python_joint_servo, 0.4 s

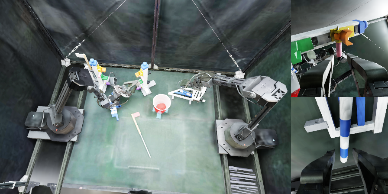R joints -47 10 31 -6 61 -22, 225 -303 27, -11 -26 -96, 93 -38 0, 31. L joints 29 37 47 177 110 94, 236 81 157, 49 -76 42, -28 32 91, 23. Camera -229 14 984, 42 2 -91, 8 -100 1
right.servo_j([-0.825, 0.179, 0.544, -0.097, 1.061, -0.389])
right.gripper.move(0.031)
left.servo_j([0.504, 0.650, 0.827, 3.092, 1.914, 1.644])
left.gripper.move(0.023)

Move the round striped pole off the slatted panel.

right.servo_j([-0.825, 0.188, 0.548, -0.097, 1.047, -0.382])
right.gripper.move(0.030)
left.gripper.move(0.024)
